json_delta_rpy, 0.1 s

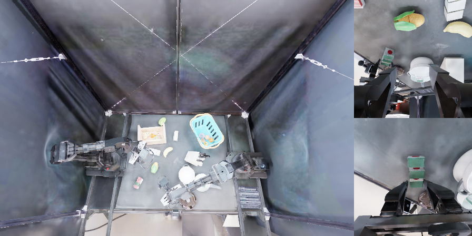R -212 29 28, 7 5 -100, 63 -78 0, 43. L -2 194 195, -24 -52 -82, 91 -42 0, 45. Camera -231 10 1258, 44 -1 -90, 1 -100 1

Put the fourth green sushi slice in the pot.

{"right": {"position": {"x": -0.4, "y": 0.3, "z": 0.0}, "rotation": {"roll": 0.1, "pitch": -0.1, "yaw": 0.0}, "grip": 0.00}, "left": {"grip": 0.69}}
